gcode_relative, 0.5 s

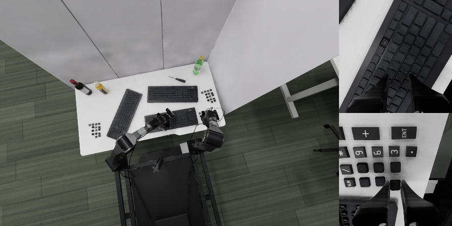R 174 -410 28, -4 0 -100, -99 -10 4, 16. L 239 -106 54, 10 -17 -98, -87 -50 0, 31. Camera 49 -102 1230, 20 -4 -98, -19 -98 0

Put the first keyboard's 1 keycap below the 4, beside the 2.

T1 G91 G1 X-0.6 Y0.2 Z-3.7 A0.0 B0.0 C0.0 S12.1
T2 G91 G1 X0.0 Y0.0 Z0.0 A0.0 B0.0 C0.0 S31.0
